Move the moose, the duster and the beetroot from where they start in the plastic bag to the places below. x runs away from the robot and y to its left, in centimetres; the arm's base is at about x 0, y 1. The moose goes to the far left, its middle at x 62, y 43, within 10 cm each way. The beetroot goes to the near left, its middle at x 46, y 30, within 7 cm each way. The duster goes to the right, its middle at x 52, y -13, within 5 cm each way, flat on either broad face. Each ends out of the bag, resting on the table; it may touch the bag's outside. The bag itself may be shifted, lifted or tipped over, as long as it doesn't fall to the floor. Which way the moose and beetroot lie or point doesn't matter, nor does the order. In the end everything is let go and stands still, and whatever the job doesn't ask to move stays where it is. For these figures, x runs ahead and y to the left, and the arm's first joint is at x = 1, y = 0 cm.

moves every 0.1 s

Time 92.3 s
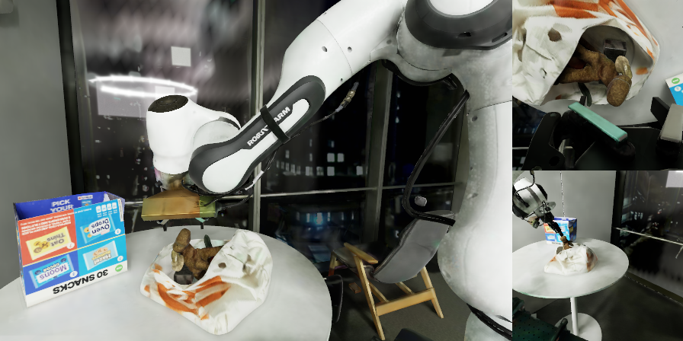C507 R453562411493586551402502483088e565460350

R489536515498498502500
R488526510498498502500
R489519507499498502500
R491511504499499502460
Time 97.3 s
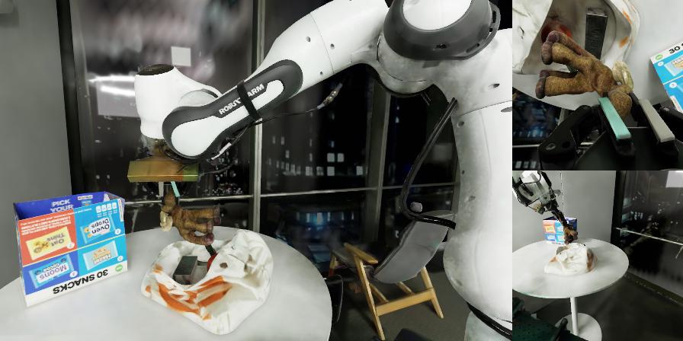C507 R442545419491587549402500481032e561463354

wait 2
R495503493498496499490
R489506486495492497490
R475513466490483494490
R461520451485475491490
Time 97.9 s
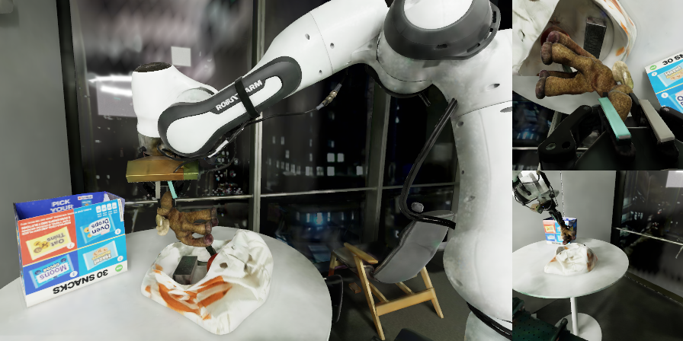C507 R439546413490589544404503471032e560464355

R448526438480468489490
R440530432477465487490
R436533431476463487490
R433535432475462487490
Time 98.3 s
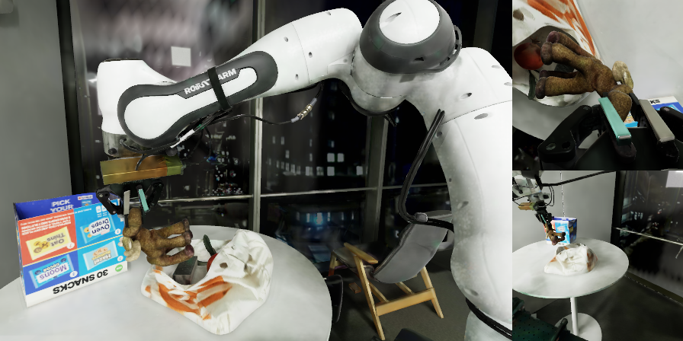C507 R429551394491596526418508443032e552469360

R435541438476466488490
R437546445478471489490
R442557456485482493490
R446566466490491496490
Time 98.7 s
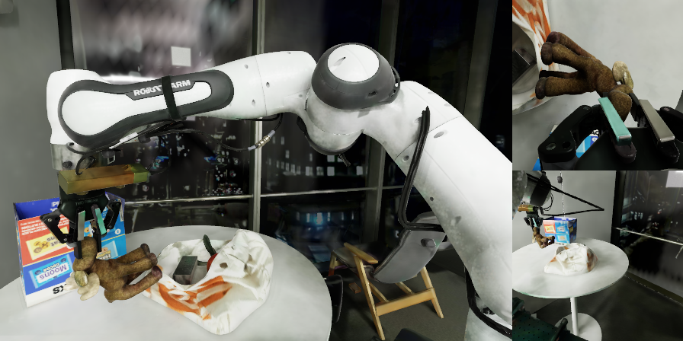C507 R412563372499600503443502418032e534487364

R458563479495497498490
R468556489
R478542499
R484532505502501501490
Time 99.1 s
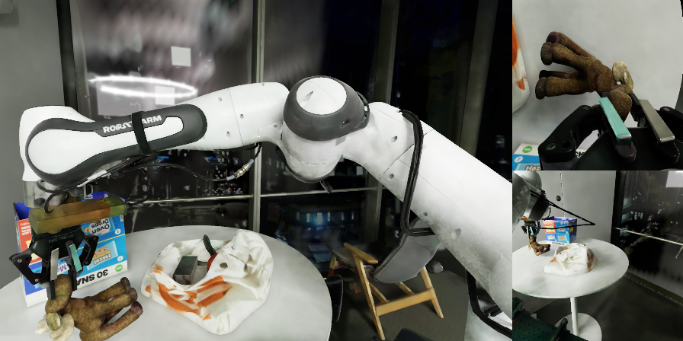C507 R406578365502600497445499416032e524498362

R487521508503502502540
R489514509504501502540
R490510508504501502540
R490509507504501502535
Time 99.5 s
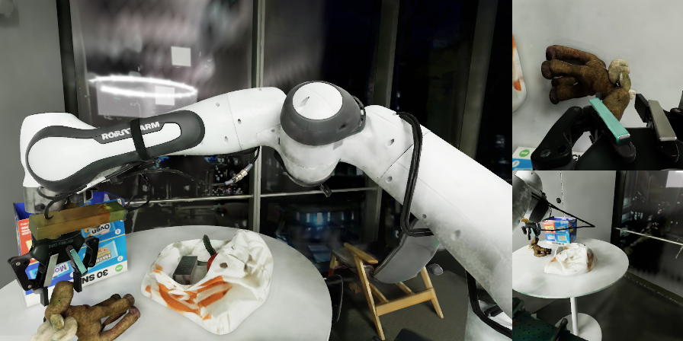C507 R405580366502600496445498417055e523500362

R490509507504501502525
R491510506504501502516
R491510506504501502507
R491510506504501502500
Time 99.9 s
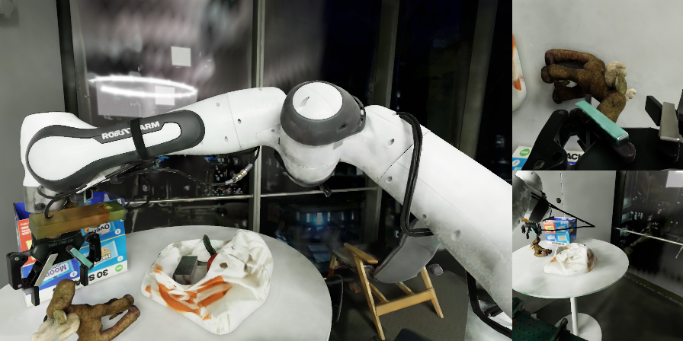C507 R405579366502600496445498417076e523500362

R491510506504501502500
R491510506504501502500
R493510504503501501500
R495508502
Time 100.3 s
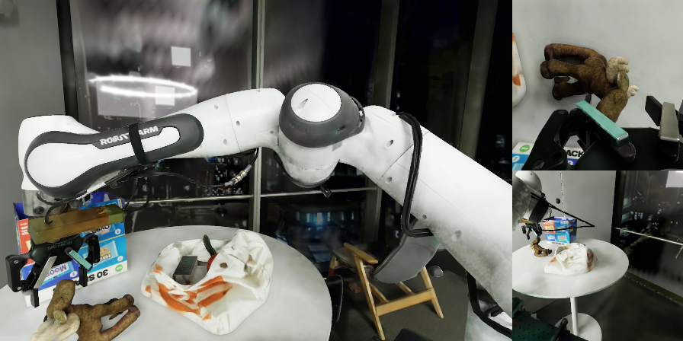C507 R404581367500600499445500416076e523500362

R496505501
R497502502
R498493502
R499485503
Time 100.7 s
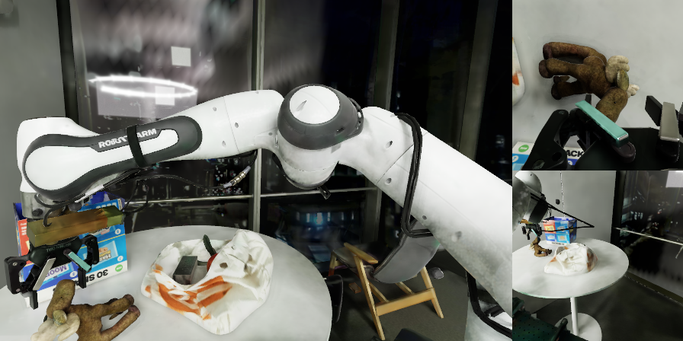C507 R403581367500600499445500416076e523501361

R503466505
R509449507
R522446517500507498500
R533449525499512498500
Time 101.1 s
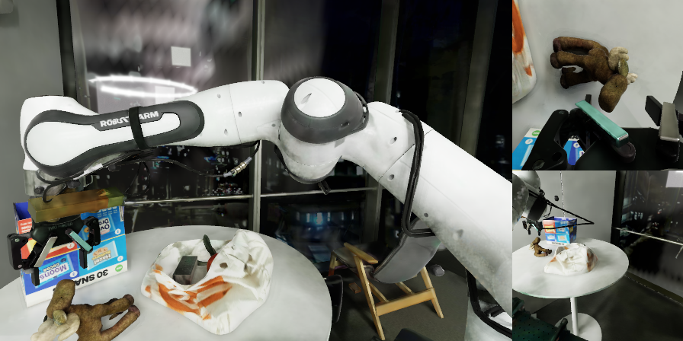C507 R402570371498600501443500418076e524497361

R548467540498521498500
R561485552498527497500
R570499559498531496500
R573505561499533497500
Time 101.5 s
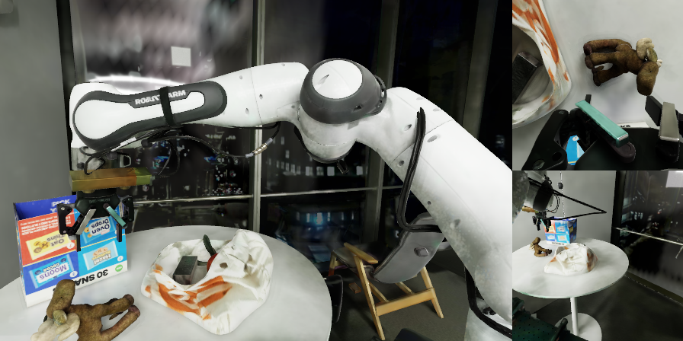C507 R412563386498600500427499431076e532490366

R573506559500533498500
R573505556500534498500
R572504554500534498500
R571503552500534498500
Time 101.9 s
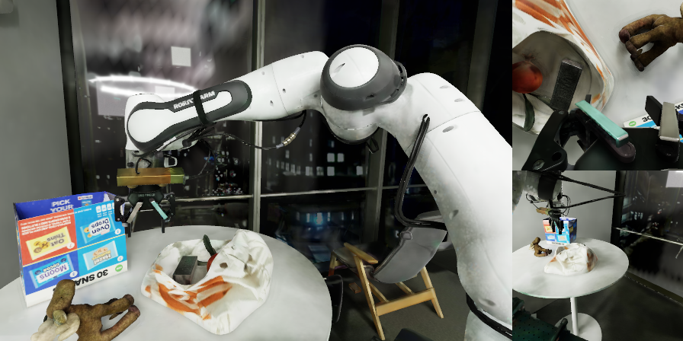C507 R431565410499600500408499461076e545481371

R564503545500530499500
R557502538499527499500
R544502524499521499500
R533502513499516499500
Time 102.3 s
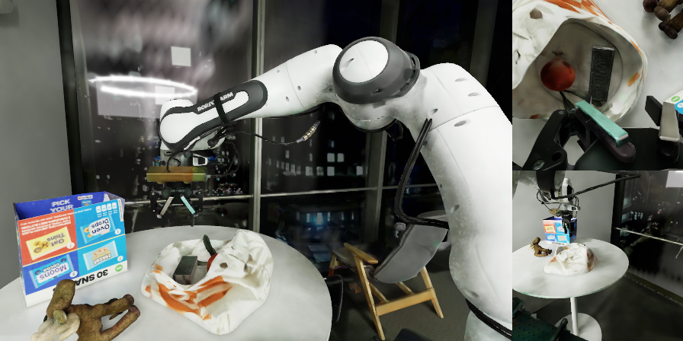C507 R445565426500600501401500484076e551477372

R520502500499510500500
R513501493499507500500
R510501490499505500500
R509501490498504500500
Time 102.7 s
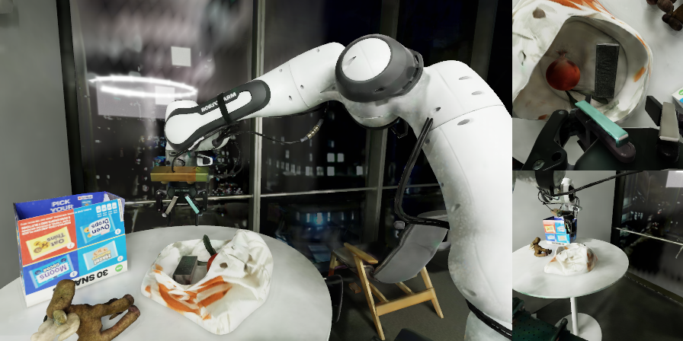C507 R447565427500600501401500489076e553476371

R509501491498503500500
R509501492498503500500
R509501493498503499500
R509501493499503499500
R509501492499503499500
R509501492498503499500
R509501492498503499500
R509501492498503499500
R509501492498503499500
R509501492498503499500
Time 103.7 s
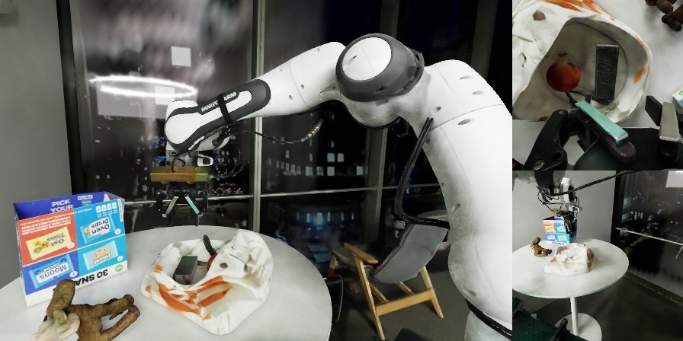C507 R447565426500600501401500489076e553476371

R508501493
R507500495
R505499497
R503499498
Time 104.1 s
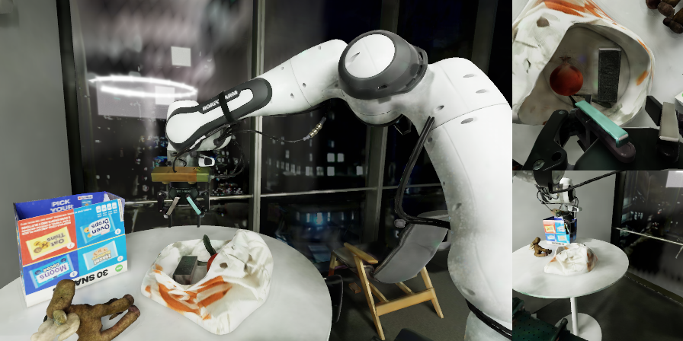C507 R449566425500600500400500491076e553475370

R502500499
hold
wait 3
R500509500
R500518500
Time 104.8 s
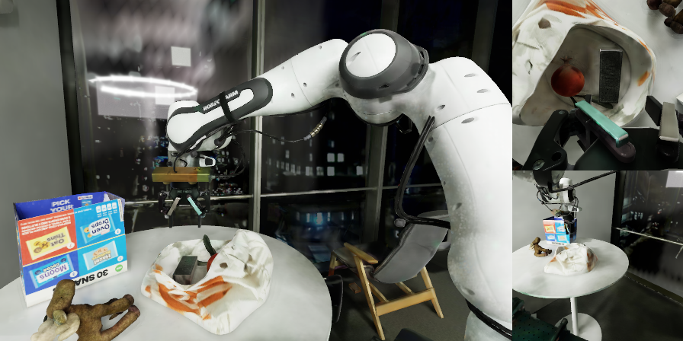C507 R450566425501600499400501491076e554475370

R499540500500501501500
R497559501
R495571502
R494576502
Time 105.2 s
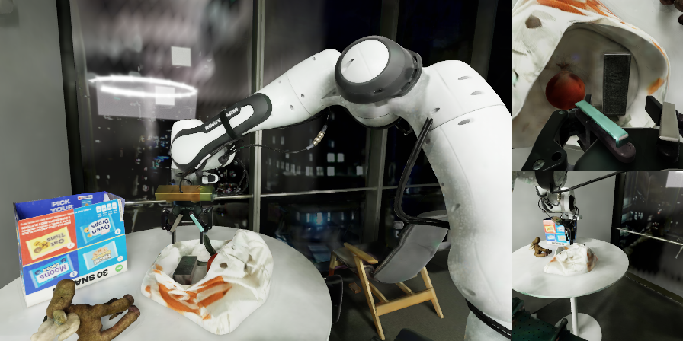C507 R451581424500600498400500493076e553477372

R492565503
R491554503
R490539504
R491529504503499500500
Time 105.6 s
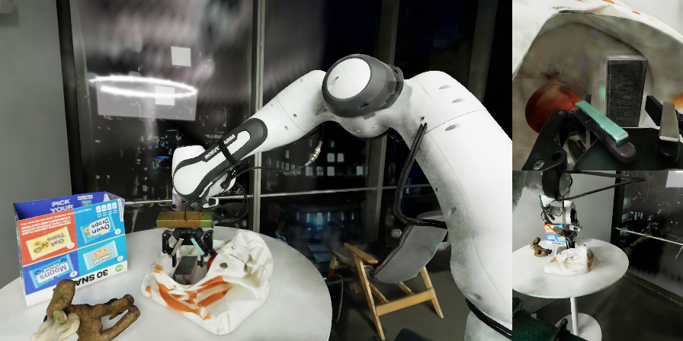C507 R451596424500600497400500494076e550482376

R491519504503499500460
R492512504503499500460
R492507504503499500460
R492506504503499500460
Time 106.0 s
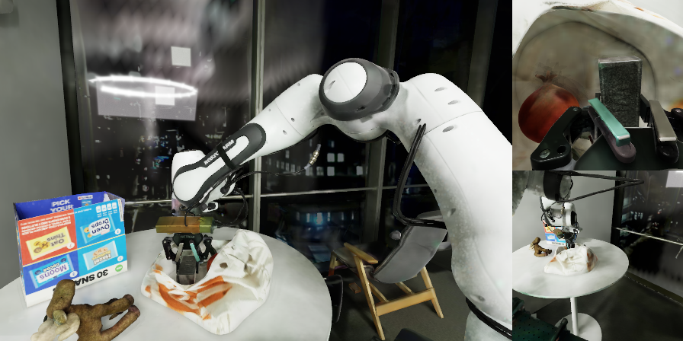C507 R451598424500600497400500494050e549483376

R492505505503499500460
R492506504503498500460
R492506504503498500460
R492506504503498500460
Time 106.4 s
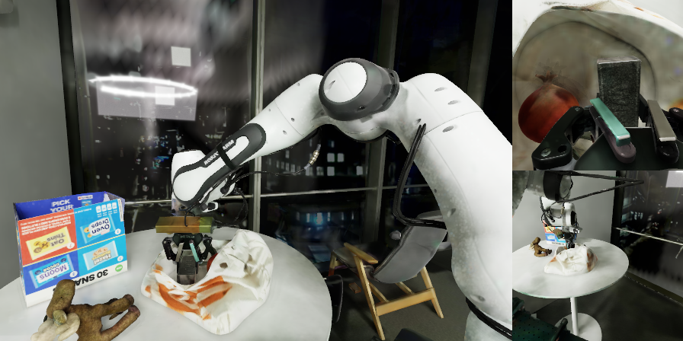C507 R451598424500600498400500494048e549483376

R493506504503499500490
R493505504
R493505504
R493505504503498500490
R493497504503498500490
R494488505503498500490
R496464505502498500490
R498442505
R501430503
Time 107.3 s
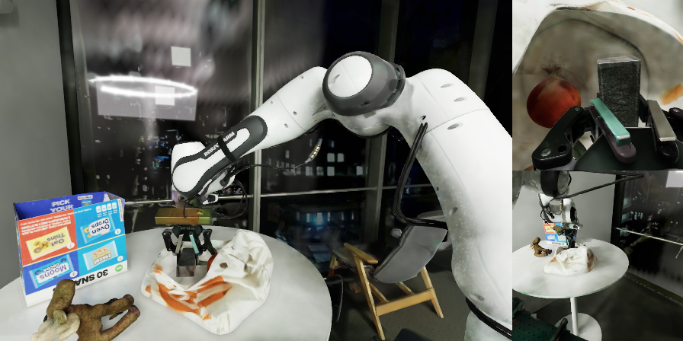C507 R451590426500600500400500495048e550480374

R502426500
R502442499500497499490
R501460499499497499490
R500480499499497500490
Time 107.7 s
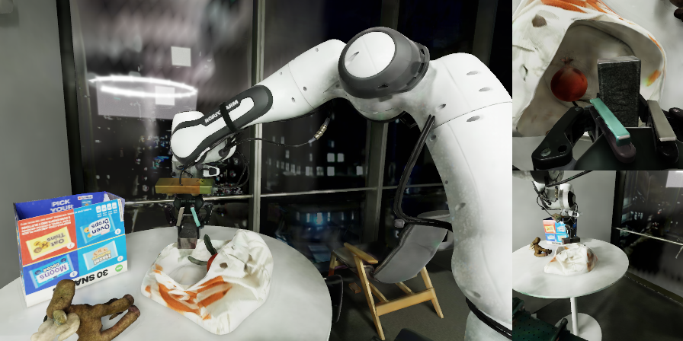C507 R452572426500600501400500496048e554474368

R498494499498496500490
R497500499498496500490
R497501499498496499490
R497501499498497499490
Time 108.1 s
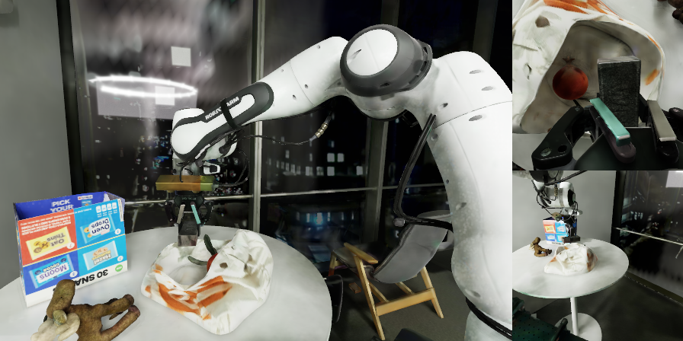C507 R452571426500600501400500496048e554473368

R497501499498497500490
R496501499498497500490
R496501499498497500490
R496501499499496500490
R496501500499496500490
R496501500499496500490
R496501500499497500490
R496501500499497500490
R496501500499497500490
R496501500499497500490
R496501500499497500490
R496501500499497500490
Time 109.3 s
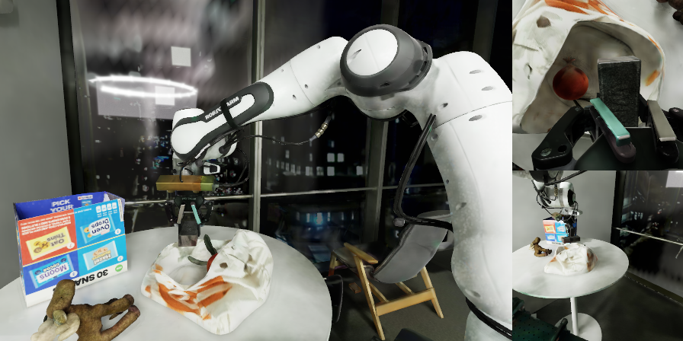C507 R452571425500600501400500495048e554473368

R496501500
R497501501
R497501501
R497501502
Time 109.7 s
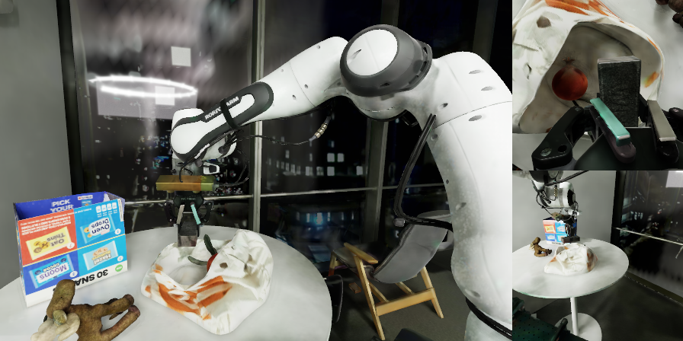C507 R452571425500600501400500493048e554473368

R497501502
R498500502
R498500501
R498500501
R505497503
R513494505
R533485510
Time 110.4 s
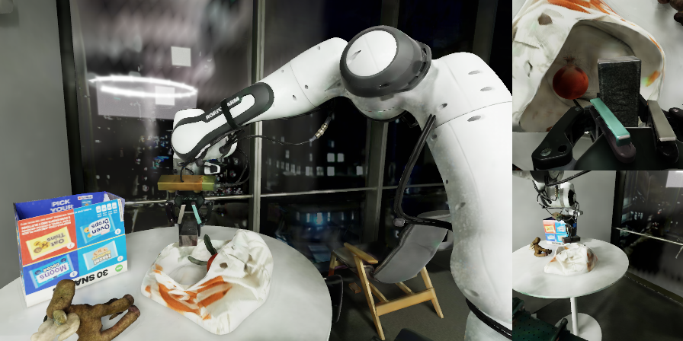C507 R453571427500600500400500493048e555473368

R552476513
R572472515
R585471514
R593480513
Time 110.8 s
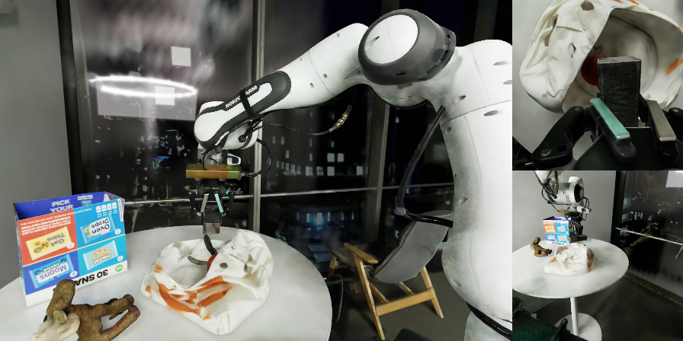C507 R467565433499600499400499493048e562468365

R596489512
R596497512
R593501513
R591505514
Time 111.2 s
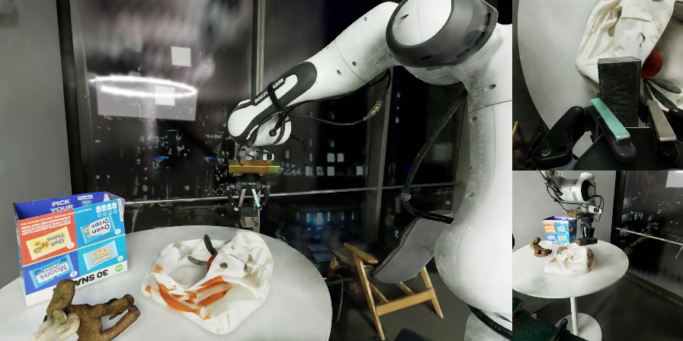C507 R497562441501600497400501493048e572460356

R589508515
R579522513503500501490
R569536511503500501490
R550557506
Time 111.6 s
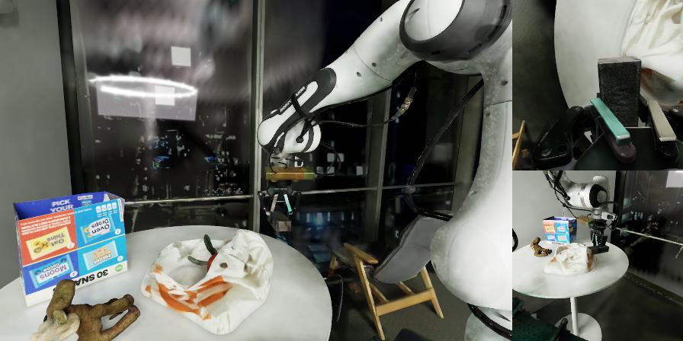C507 R520569447501600498400501493048e577458353

R534572503
R520576501
R513575502
R508561504
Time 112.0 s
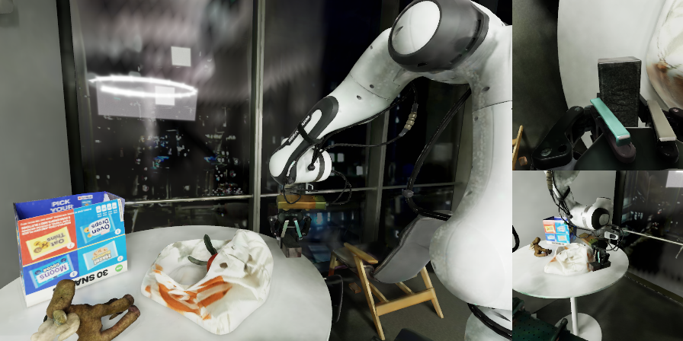C507 R527590446500600497400499493048e577461360

R505549506
R503534506503500499490
R501525505503500499490
R500514504503501499522
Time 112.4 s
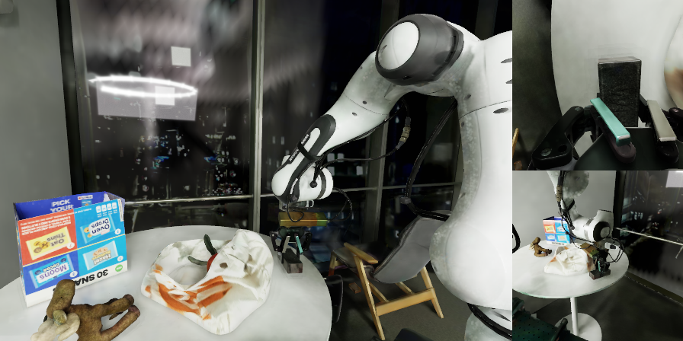C507 R528601446499600497400499492048e576464367

R500507504503501499522
R500503505504502499522
R501501505504502499514
R501501505504502499505
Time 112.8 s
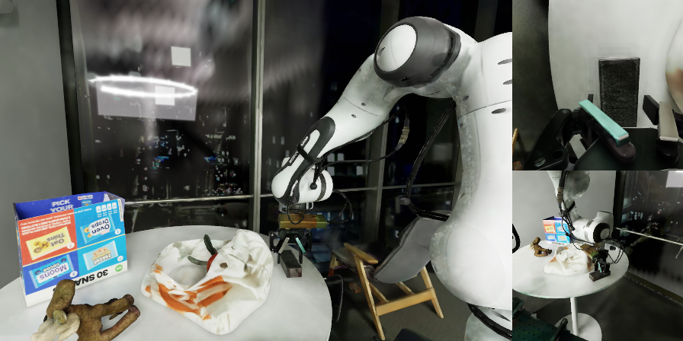C507 R528602447499600497400499492070e576465368

R501502504503501499500
R501502503503501499500
R501502503503501499500
R501502503503501499500
R501502503503501499500
R501502503503501499500
R501502502503501499500
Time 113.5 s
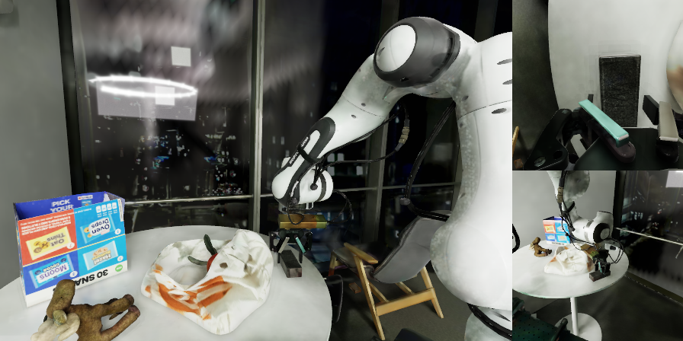C507 R528602447499600498400499492070e576465367

R501493501
R501484500
R501459500
R502435499
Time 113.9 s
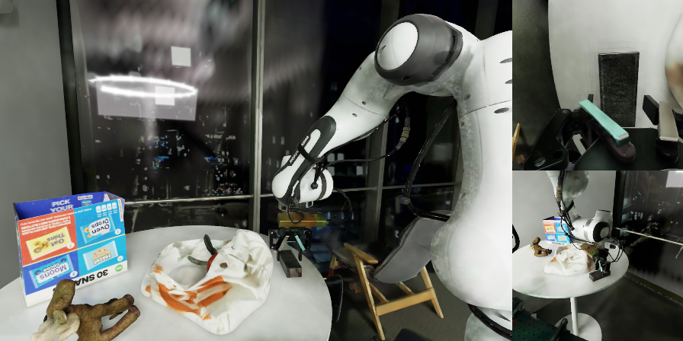C507 R528599449499600501400500492070e576464365

R497417496
R491408492
R482421488
R477437486497497500500
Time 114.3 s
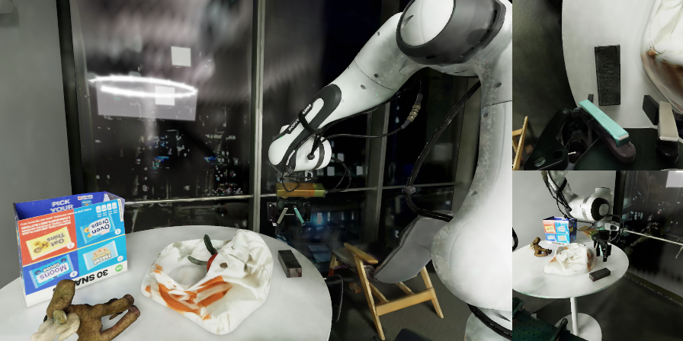C507 R526576449501600503400501493070e578458353

R470456485494488499500
R464467486492479498500
R448477485490468497507
R434483485489461496507
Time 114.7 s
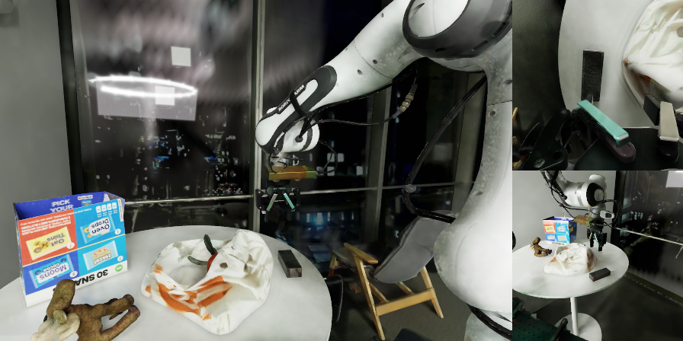C507 R515565444504600499404503474075e576458351

R421491485488457495508
R413498486488455494500
R410502488487455494506
R409504490487455493500
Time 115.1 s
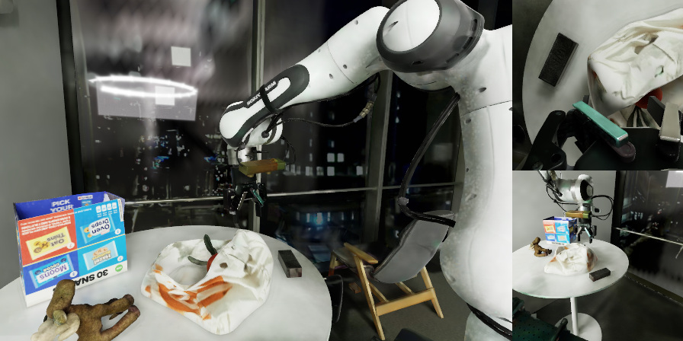C507 R491564436512599494424506435082e567464360

R418503493488459494506
R426502496489463495500
R445501500490472497500
R460499502492480498500
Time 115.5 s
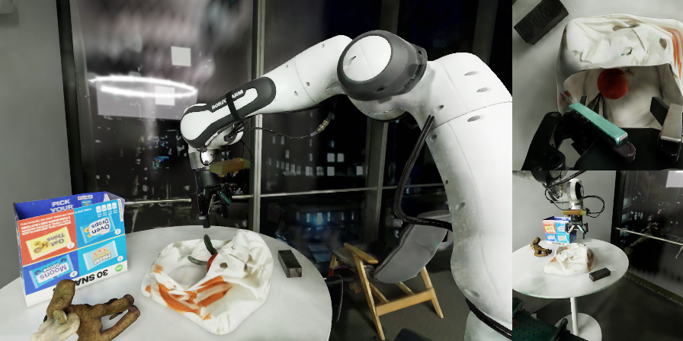C507 R470566432520598493451504413086e554474370

R478497505494488499500
R489495506495493499500
R496494504496495500500
R498493503496496500500
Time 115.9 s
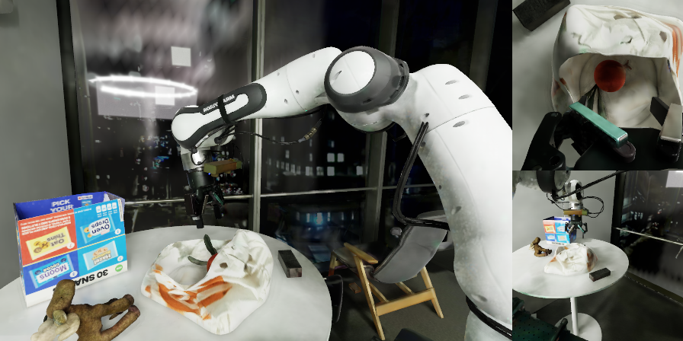C507 R466566433522597492456502410086e550479373

R499494501497497500500
R499494500497497500500
R499495499497497500500
R499495499497497500500
R499495499497497500500
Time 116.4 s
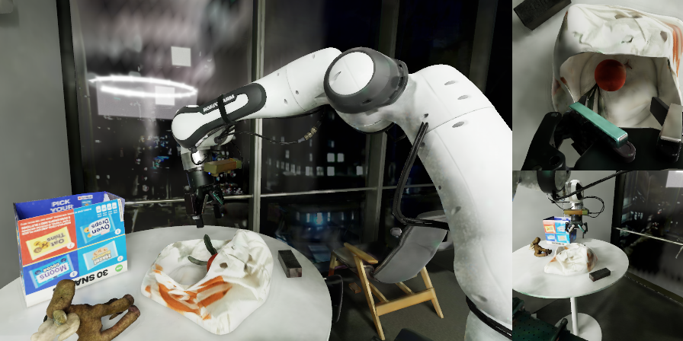C507 R466566433522597492457502410086e550479373

R499495499497497500500
R499495500498498500500
R500497500
hold
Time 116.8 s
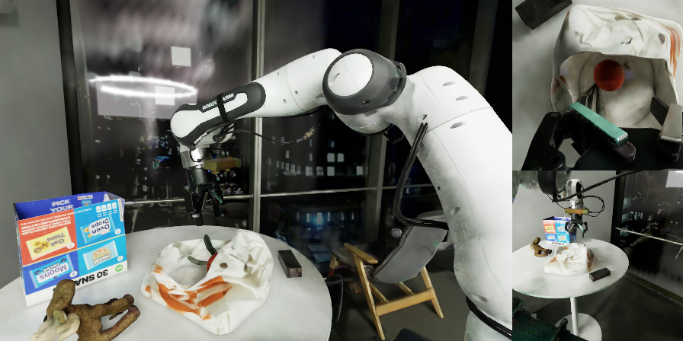C507 R466565433522597491458501409086e549480374

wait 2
R502507499
R504514498
R508533496
R512551494
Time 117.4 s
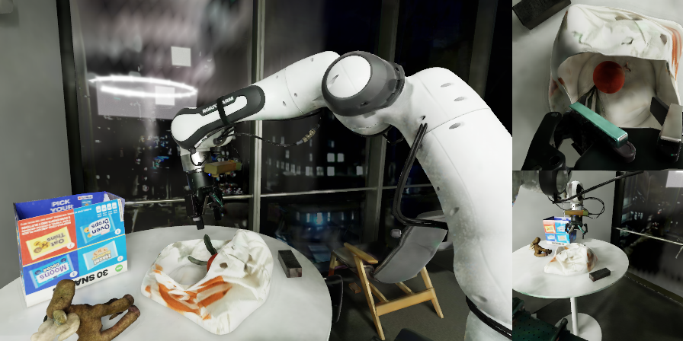C507 R467569432523597489459500409086e549481374

R515563493
R517567492
R517559493
R516548494
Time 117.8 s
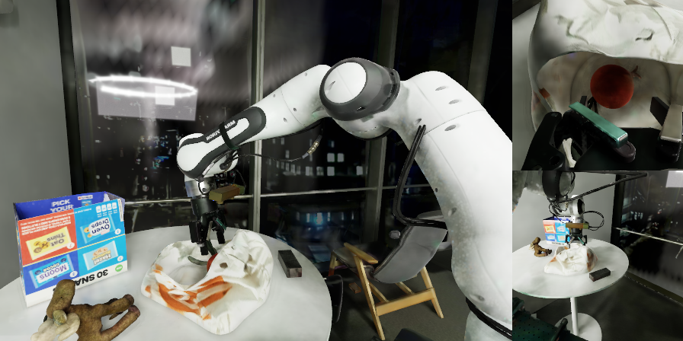C507 R470588430523597488460498408086e550482377

R514538495502502501500
R512532496503502501500
R511526498503502501500
R510523498503502500500
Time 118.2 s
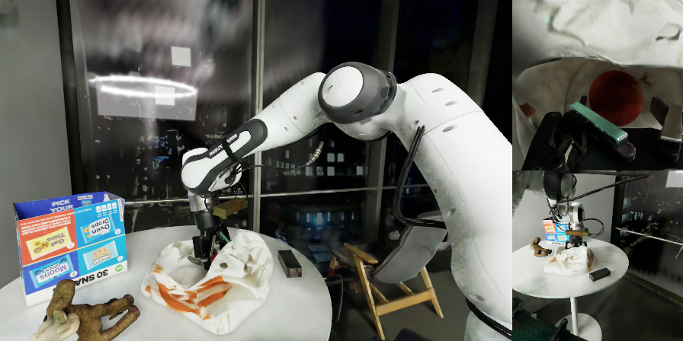C507 R473597429523597488460498408086e550483378

R508515499503503500460
R506509500503503501460
R504505501503503501460
R504503501503503501460
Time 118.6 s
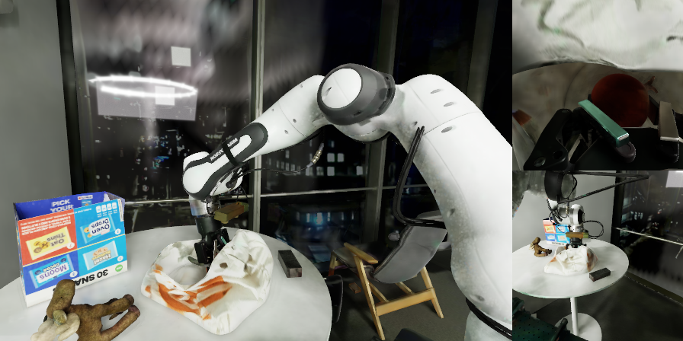C507 R473599429523597488461498408070e550484378

R504503500503503501460
R504503500503503501460
R504503500503503501460
R504503500503503501490
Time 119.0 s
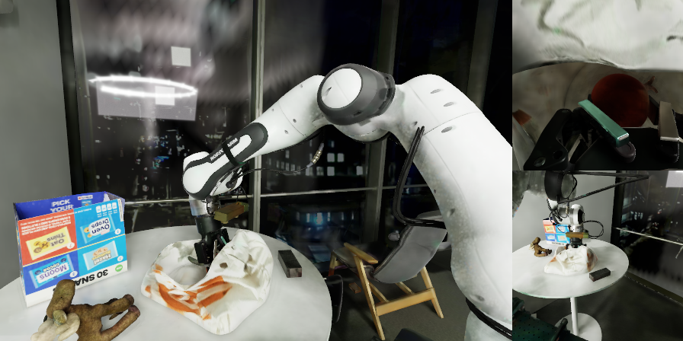C507 R473599429523597488460498408070e550484378

R504503500503503501490
R505502500503502500490
R505502500
R502498494
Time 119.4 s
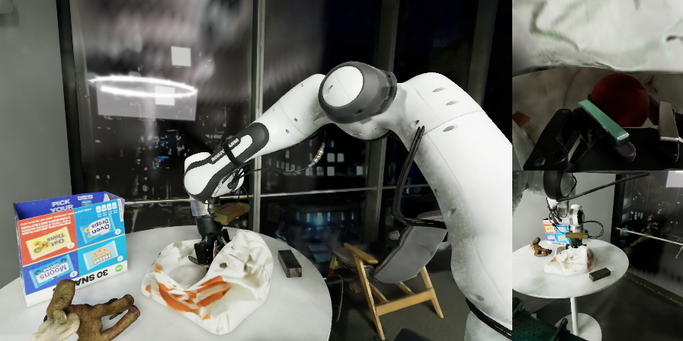C507 R473600429521597489459499409070e550483378

R498494489
R490486482
R483479476
R477471475
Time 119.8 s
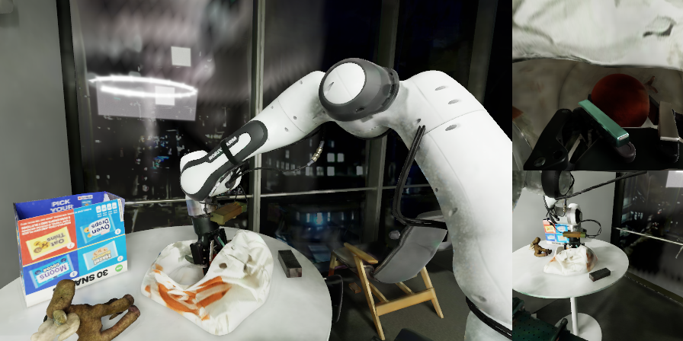C507 R470598426521597491459500409070e549482376

R476464477
R482449483
R487438490
R493433494497501499490
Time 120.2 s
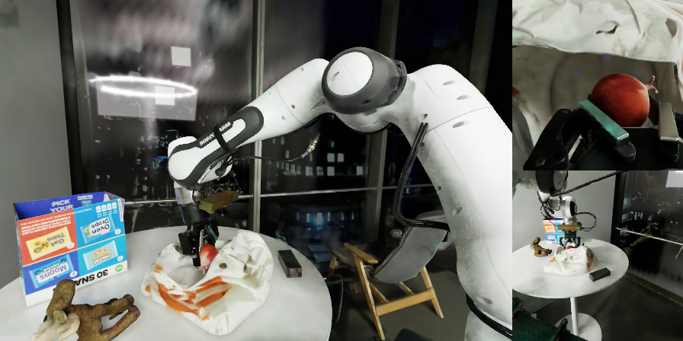C507 R465586422522597493459502409070e549479372

R496434495497501499490
R498448494497501500490
R498461493496500500490
R498477493496499499490
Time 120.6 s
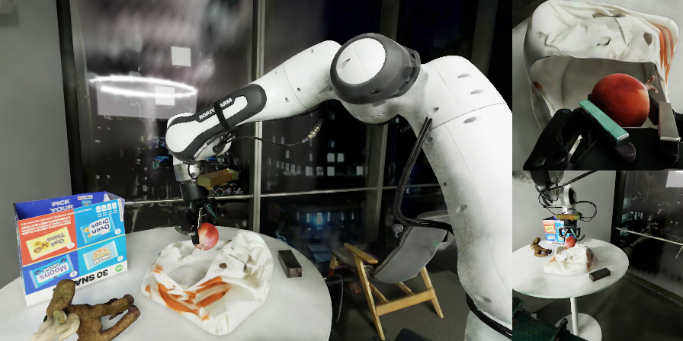C507 R464572422521598493457503410070e551476369

R498486493495498499490
R498491493495498499490
R497493493496498500490
R497493494496498500490
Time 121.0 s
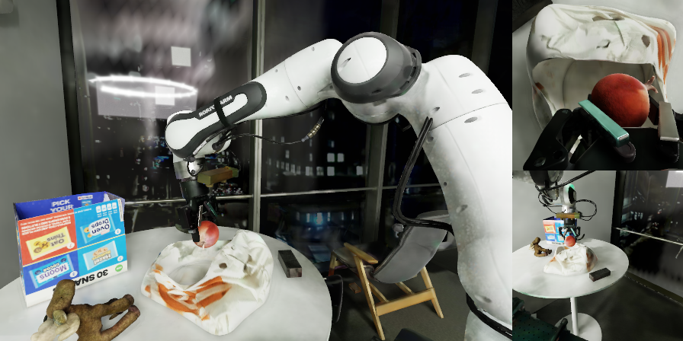C507 R465571422522597493457503410070e551475368

R497493494496498500490
R497493494496498500490
R497493494496498500490
R497493494496498500490
R497493495496499500490
R497495497
